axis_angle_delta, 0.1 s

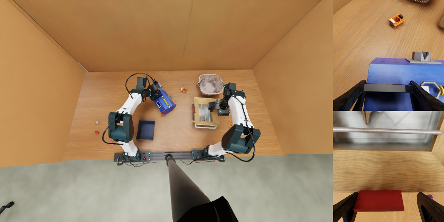R 301 -360 129, 2 -18 -98, 100 -6 4, 72. L 452 78 131, 37 -66 -66, -86 -51 2, 51. Camera 19 35 896, 35 -1 -94, -2 -100 0

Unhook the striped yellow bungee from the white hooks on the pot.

right position: 0.0 0.0 1.1; rotation: -0.24 -0.97 0.01 0.3; gripper: 7.4
left position: -0.3 0.2 1.4; rotation: -0.02 -0.02 1.00 1.5; gripper: 1.1
